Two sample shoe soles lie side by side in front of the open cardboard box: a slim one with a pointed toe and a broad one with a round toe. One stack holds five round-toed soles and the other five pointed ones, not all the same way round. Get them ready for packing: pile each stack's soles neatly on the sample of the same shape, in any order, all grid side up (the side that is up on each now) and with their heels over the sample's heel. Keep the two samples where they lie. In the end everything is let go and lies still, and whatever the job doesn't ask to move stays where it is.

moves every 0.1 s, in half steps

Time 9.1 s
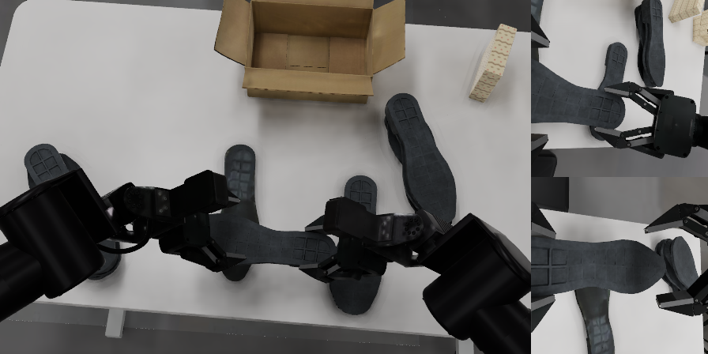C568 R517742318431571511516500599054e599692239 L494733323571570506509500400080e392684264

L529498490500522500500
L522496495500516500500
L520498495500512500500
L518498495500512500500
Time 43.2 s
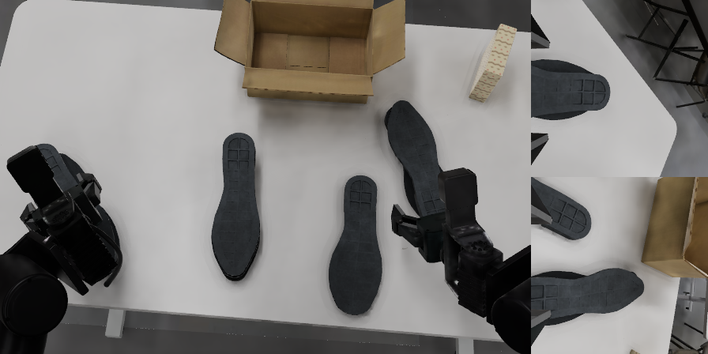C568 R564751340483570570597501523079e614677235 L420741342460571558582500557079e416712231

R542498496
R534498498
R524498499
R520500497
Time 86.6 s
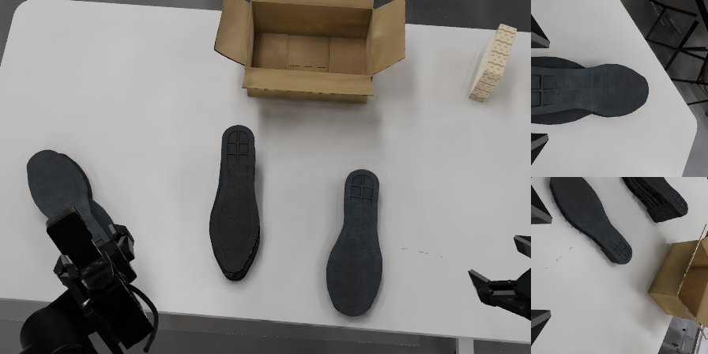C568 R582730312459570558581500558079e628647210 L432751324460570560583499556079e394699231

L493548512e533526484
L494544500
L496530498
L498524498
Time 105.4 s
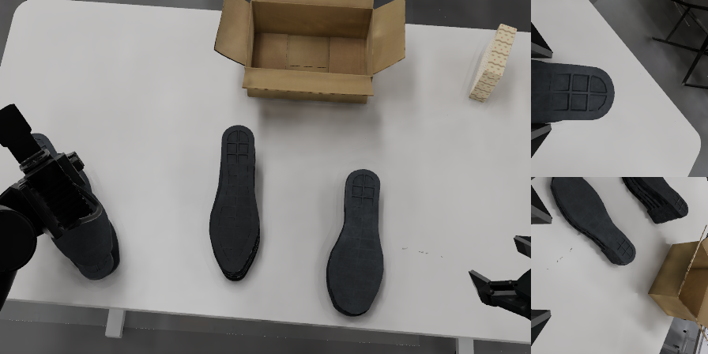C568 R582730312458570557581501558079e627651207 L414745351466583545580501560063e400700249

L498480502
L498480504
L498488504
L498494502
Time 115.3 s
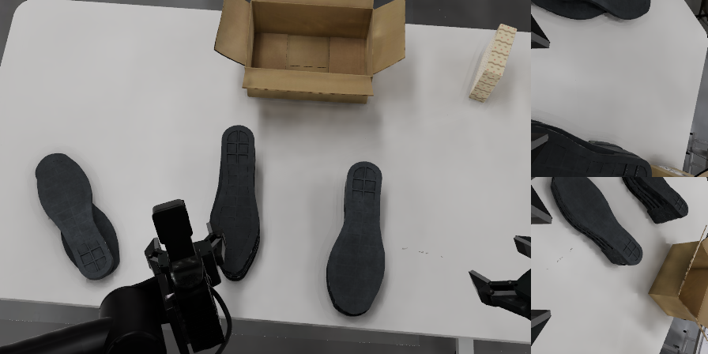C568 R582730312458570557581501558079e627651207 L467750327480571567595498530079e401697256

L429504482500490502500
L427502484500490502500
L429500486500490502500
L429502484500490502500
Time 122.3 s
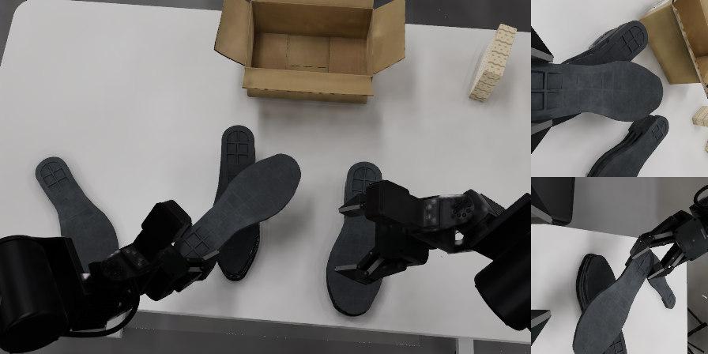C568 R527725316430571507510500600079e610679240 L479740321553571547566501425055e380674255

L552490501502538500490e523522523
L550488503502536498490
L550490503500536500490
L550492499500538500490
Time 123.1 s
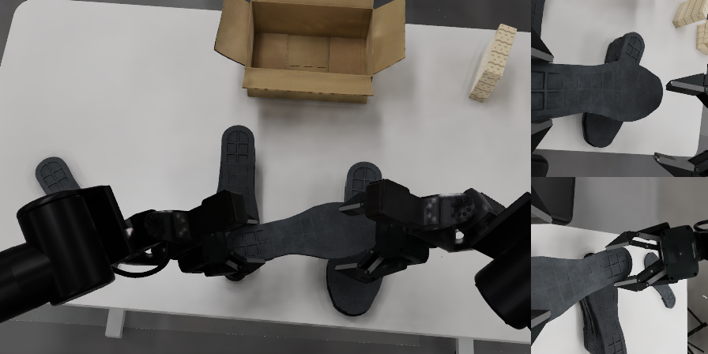C568 R527724317430571507510500600079e610679240 L500737320570570512516501401055e391679268

L532494502500520500490
L526496502500516500490
L528498498500522500490
L530496500502522500490
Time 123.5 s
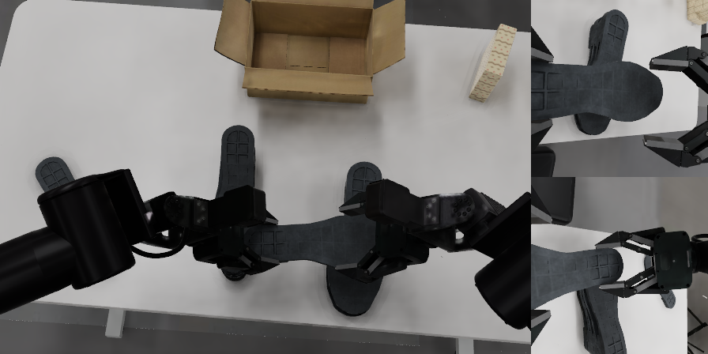C568 R527724317430571507510500600079e610679240 L506736320571570502501501400055e396680273

L520496501502514500490
L518496499500512500490
L516498499500512500490
L516498501500512500490
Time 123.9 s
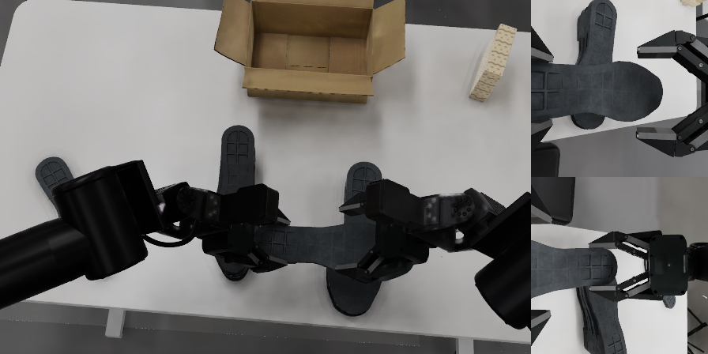C568 R527724317430571507510500600079e610679240 L509736319571571495491502400055e399680276

L516498501500510500490
L516496501500510500490
L512498499500508500490
L504500502
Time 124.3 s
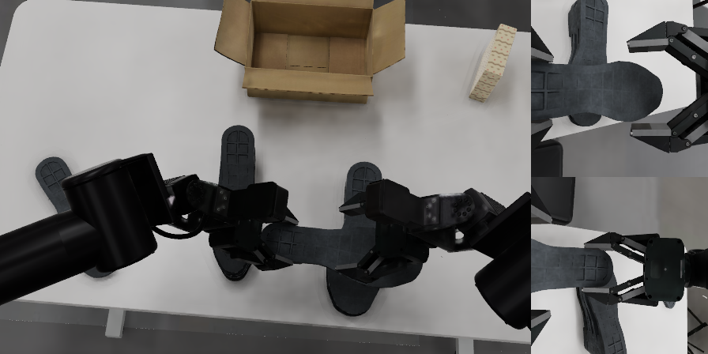C568 R527724317430571507510500600079e610679240 L511735319570571491486502401055e402679278

hold
hold
hold
R488514501
R476526503500502502500
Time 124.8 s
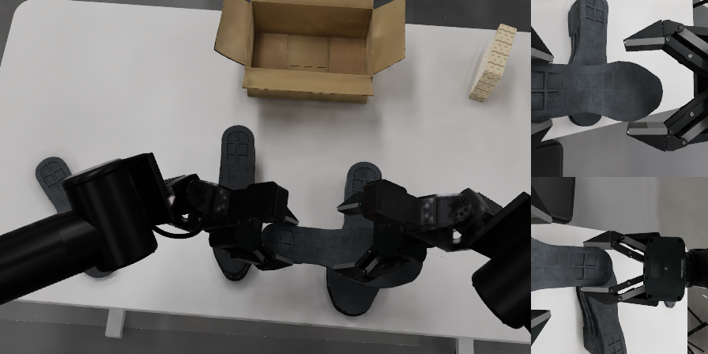C568 R526726317430571507510500600079e609680240 L511736319570571491485502401055e402679278

R468532502
R470532500
R474528500
R486518499
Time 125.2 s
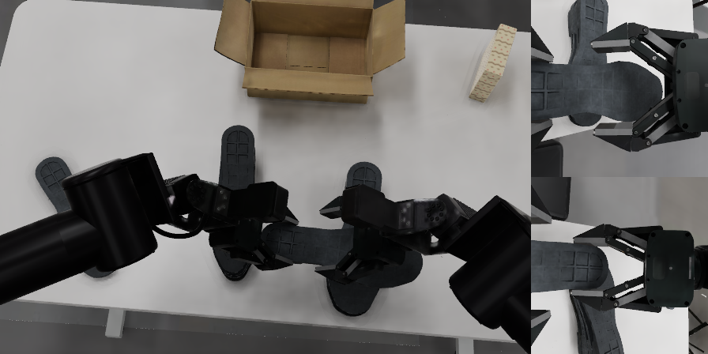C568 R521731318429570507510500599079e606683242 L511736319570571491485502401055e402679278

R490514499
R488514501
R486516499
R490512499
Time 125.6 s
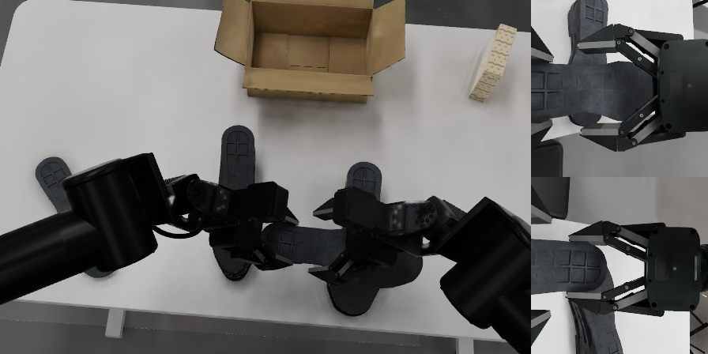C568 R518733318429570507510500599079e604685243 L511736319570571491485502401055e402680278

R492512498
R490512501
R492510500
R496506498
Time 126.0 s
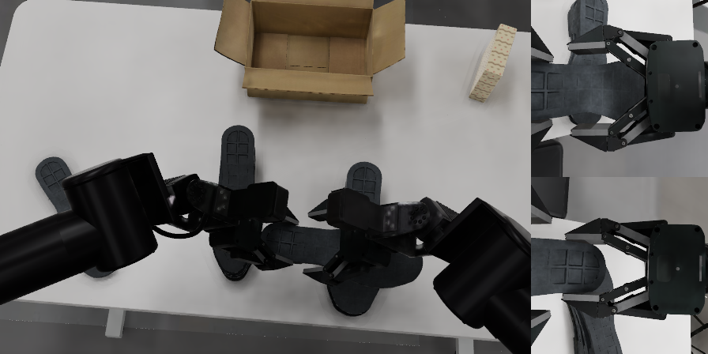C568 R516735318429570507510500599079e603686243 L511736319570571491485502401055e402680278

R500506500
R500504498502500500460
R500502498502502500460
R500500498500500500460
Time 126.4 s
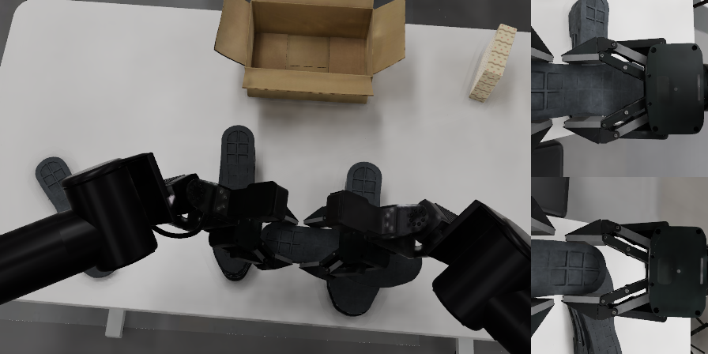C568 R516735318429570508510499599060e603686243 L511736320570571491485502401055e402679279

R502500500500500500467
R502500500500500500467
R500500500500502500467
hold
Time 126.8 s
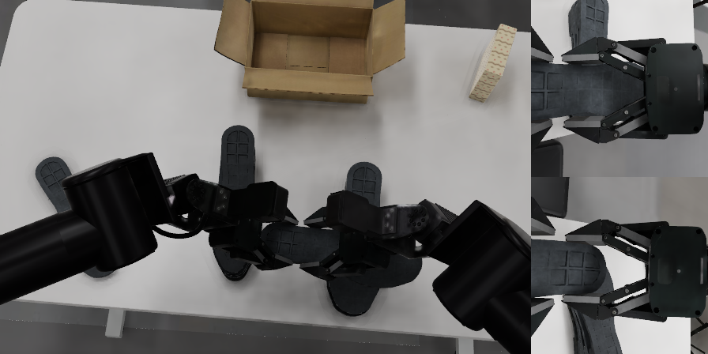C568 R516735318429570508510499599060e603686243 L511736319570571491485502401055e402679278

hold
hold
hold
L502498500500500498525
L502498500500500498525
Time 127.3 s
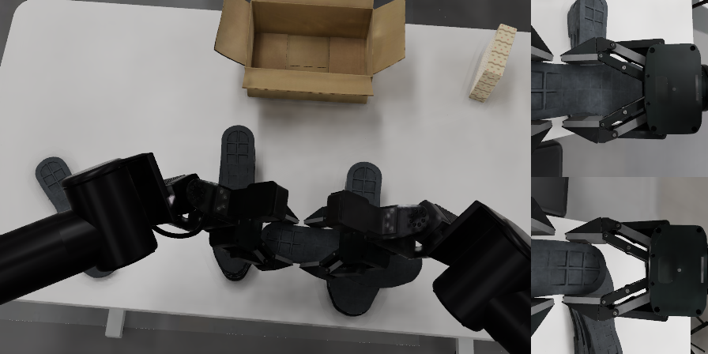C568 R516735318429570508511499599060e603686243 L511735320570571491485502401057e402680278

L500500498500500500522
L496506500500498502506
L496504500
L498504500
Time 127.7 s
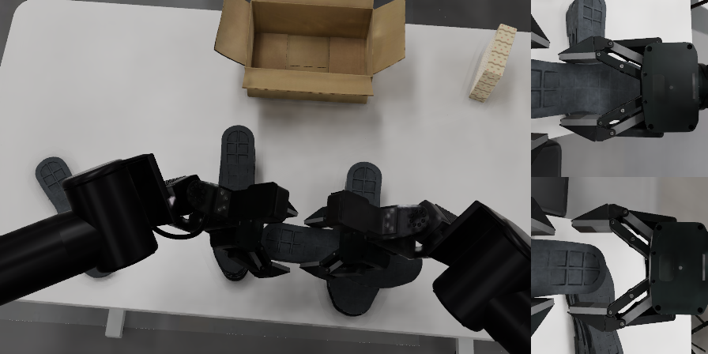C568 R516736318429570509511499599060e603686242 L512735319571570491485502401079e401679278

hold
R518500497 L484488503
R534500496 L470472506
R542504502500514502490 L455462511500494500500
R537506510500526504490 L447462513500488500500
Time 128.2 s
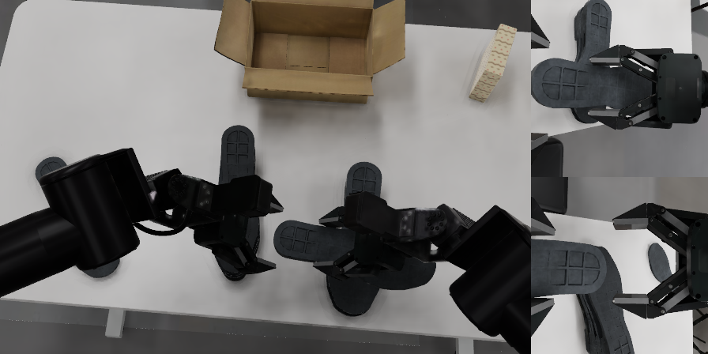C568 R522736318429569513517499598060e606685239 L505730320571570492488501401079e397676276

R529510510500530504490 L441480516500476500500
R521508513500532504490 L441496516500466500500
R517508513500532504490 L443510511500462500500
R513508513500532504490 L447514511500462500500
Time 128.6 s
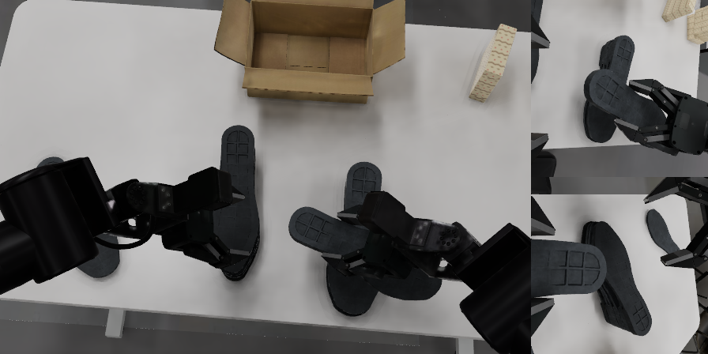C568 R527737322433567530540499592060e607687233 L493730324571570510513502401079e388673269

R513508515500532504490 L450518509498464500500
R509508515500532504490 L450518509498464500500
R509508515502532504490 L451518511500462500500
R509508514502530504490 L449518511500462500500
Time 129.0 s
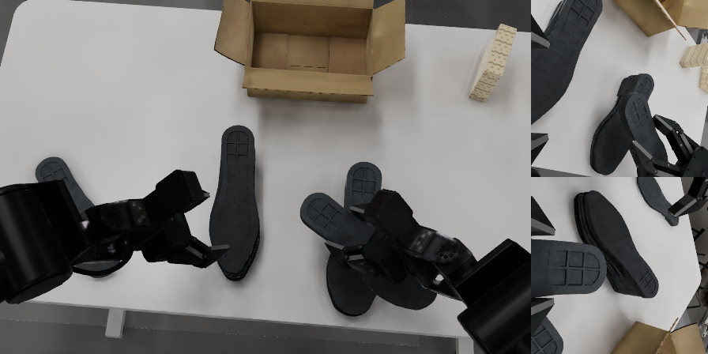C568 R530739326440566546560499580060e604692228 L483733327565570529539501408079e382672262

R509508514502530504490 L450518509498464500500
R509508515502532504490e468536474 L450518509498464500500e484502467
R509508514502532504490e462540474 L451516511500462500500e486502467
R509508515502532504490 L450516509500462500500
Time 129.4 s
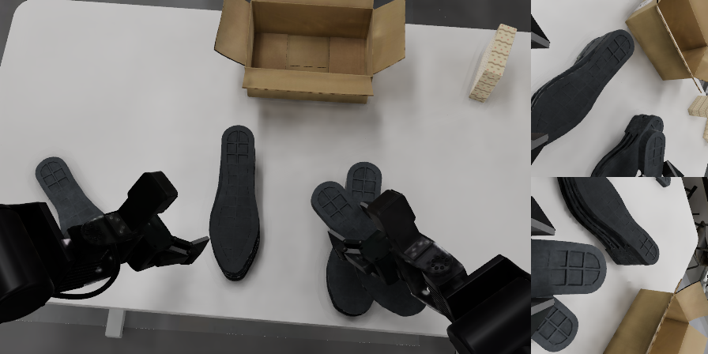C568 R533741330452564560577498564060e599698224 L473737330555570545563501422079e379671256

R509508515502532504490 L450518509500462500500
R509506515502532504490 L451518511500462500500
R509508514502532504490 L450520509498464498500
R509508515502532504490 L451518511498464498500
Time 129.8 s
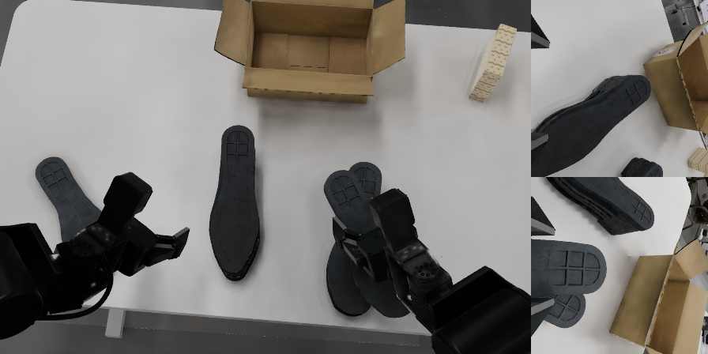C568 R535742334467561572590498544060e590704220 L462740332541570558582500442079e377670252

R507508516502532504490 L449520511498462500500
R509508515504534504490 L451518511500462500500
R511510515504534502490 L451518511500462500500
R511512513502532502490 L450520509498462500500
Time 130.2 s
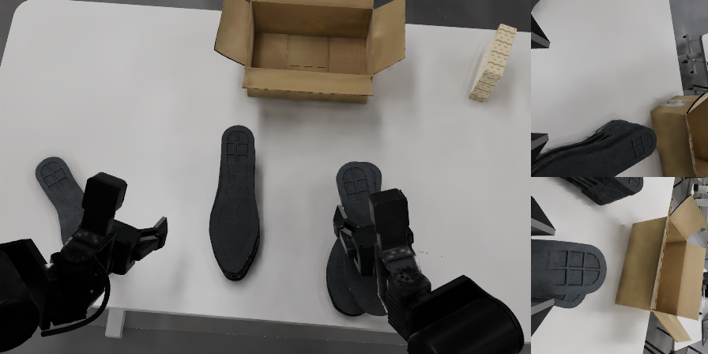C568 R538744337485559579598498521060e580710217 L451744335523570567594501467079e377672249

R509514515502532502490 L450520509500462500500
R511518517504532502490 L451518511500462498500
R507526514502528502490 L453520511498462498500
R507532512502526502490 L451518513500462500500
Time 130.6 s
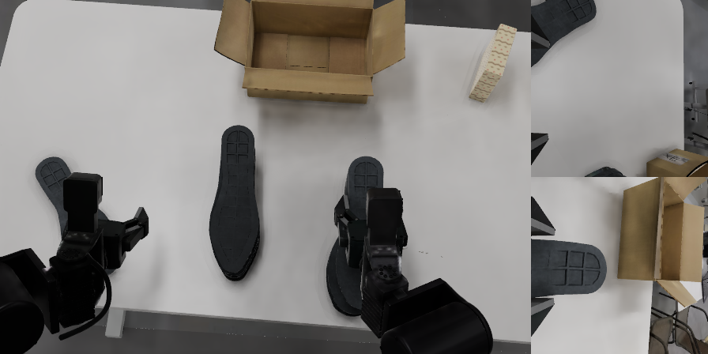C568 R541747341502557582600498499060e570713217 L441747337504570571600501494079e378676247

R502534508502516502490e496500506 L453518511500462498500
R498538502500506502490e517496509 L450518509500462498500
R502528502 L451518511500462500500e519538485
R498518500 L453518511500464500500e523540487
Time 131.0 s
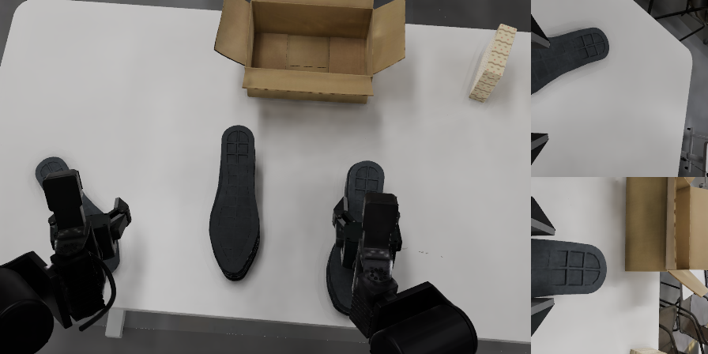C568 R541754342506557582600500493060e570713218 L431751339485570569598501521079e381682245

R498510500 L472510508500478498500
R500506500e519494509 L474508508500480498500
Re523494511 L472508508500478500500
L474510506500480500500
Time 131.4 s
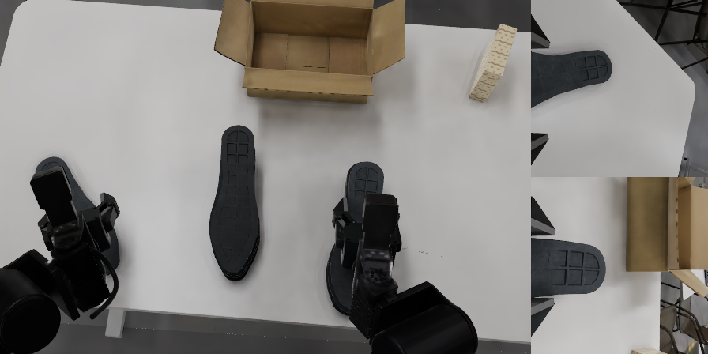C568 R541754342506556582600500493060e572712218 L425753340474571566593500536079e384686244

L480506507500484498500
L482504507502486498500
L484502507502488500500
Re517494509 L486504505500490500500
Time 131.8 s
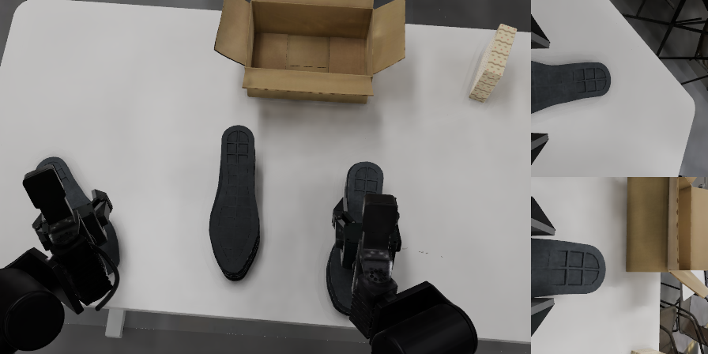C568 R541754342506556582600500493060e573712219 L421754341469571564590500544079e386688244

Re519494511 L486502505500490500500
L486502505500488500500
L490500505500492500500
R500502500500500500520 L496498504
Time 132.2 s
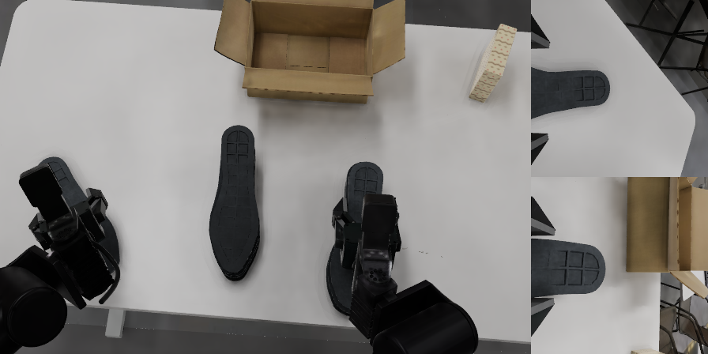C568 R541755342506556582600499494060e575711219 L419755341465571561587500549079e387689244

R500500500500502500520 L498498504
R500500500500500500518
R498498500500500500506
hold
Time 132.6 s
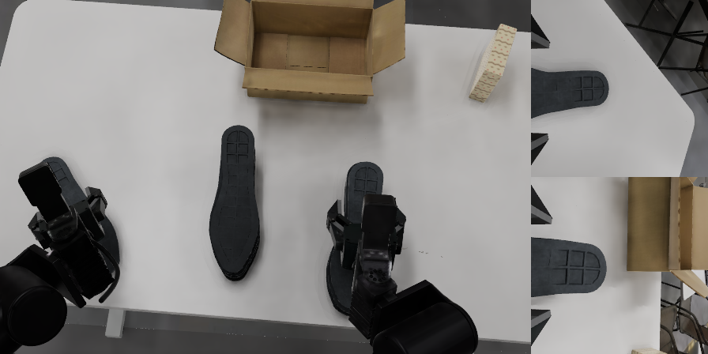C568 R541755342506556582600499493079e575711220 L419755342465571561587500549079e387690244

hold
hold
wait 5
R504472498500498500500 L491508517500494500500
R508442496498496500500 L482518533500490498500
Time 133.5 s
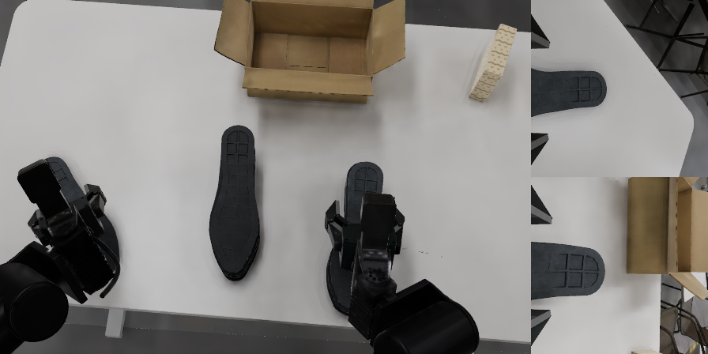C568 R540753341505557582600499494079e575711220 L418755343464571561586500551079e388690245

R512450499 L485514525500494500500
R527460490500492500500 L484522529500492500500
R541468474496482500500 L478536539498490500500
R560466468496478498500 L484546531498492500500
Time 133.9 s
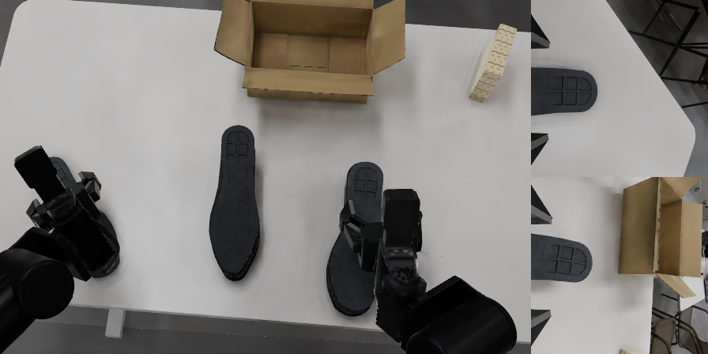C568 R546743338496559581600500504079e585707218 L414761351460571558582500557079e393694249

R560474466494478498500 L491546517
R562480464494478496500 L498540502
R560480464496478496500 L498530500
R560482462494478496500 L502516500
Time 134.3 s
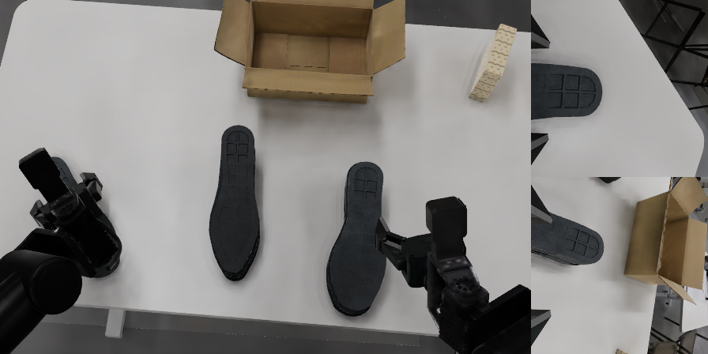C568 R556739330483562577598500521079e600698213 L413768352460571557582500558079e397697250

R560484462494476496500 L502508498
R562482464494476496500 L502502500500500500460
R562482462494478496500 L500502500500500500460
R560482462494478496500 L502500500500500500460
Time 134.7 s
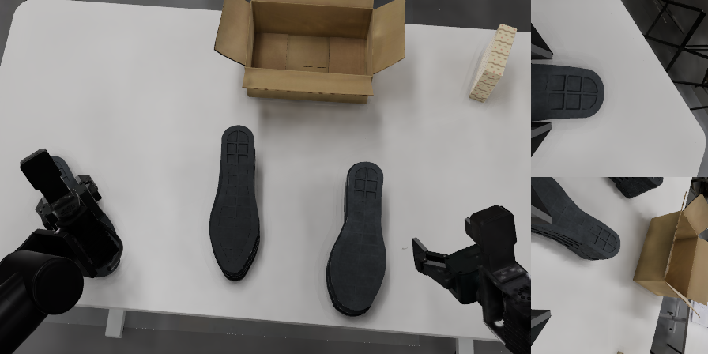C568 R567735323471565570592501538079e613685208 L413769352459571557581500558060e397697250

R560484462494476496500 L502500500500502500467
R560484462494476494500 L502500500500500500467
R564486462494478492500 L502500500500500500467
R556488467496480494500 L500470498
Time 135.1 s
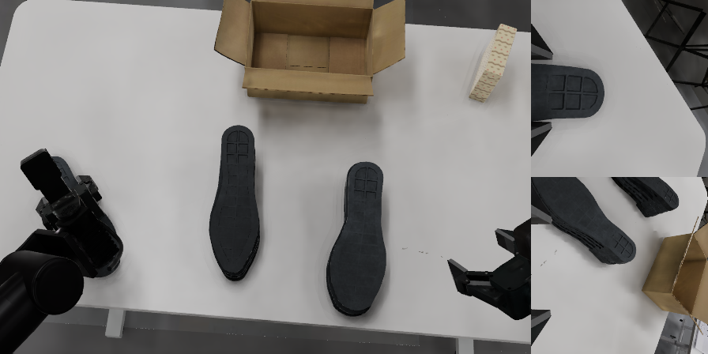C568 R577731315460569561584501554079e622670204 L413768352459571557581500558060e397697250

R550490471496482494500 L500440500
R531498482496492496500 L498422504
R516500493 L498430504
R504502498 L498444502
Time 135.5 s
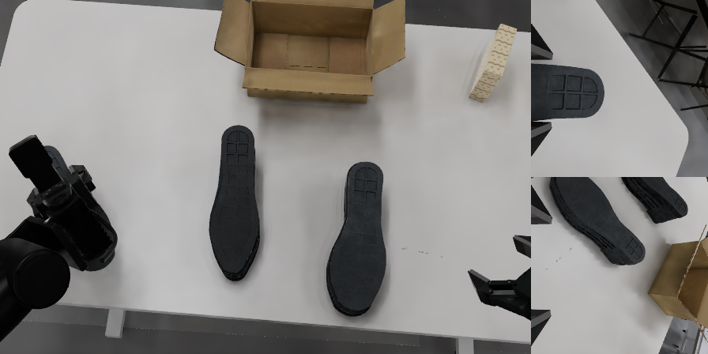C568 R582730312458570558581500558079e624663202 L414755352460571557581500558060e392693250

L498456502e490492495
L498464500e494496494
L498470500
L498476500
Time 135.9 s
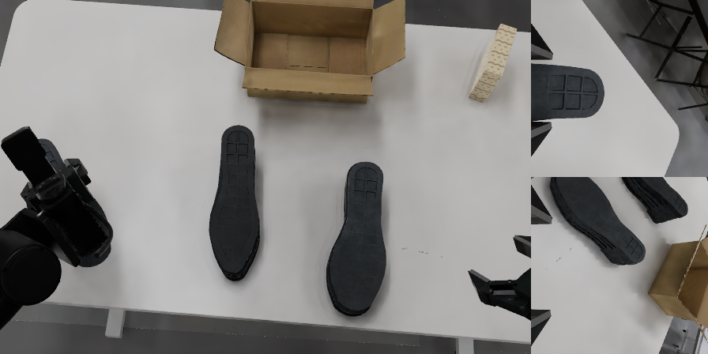C568 R582730312458570558581500558079e624663202 L414749352460571557581500558060e390691250

L498480502
L498482502
L498480502
L498480502
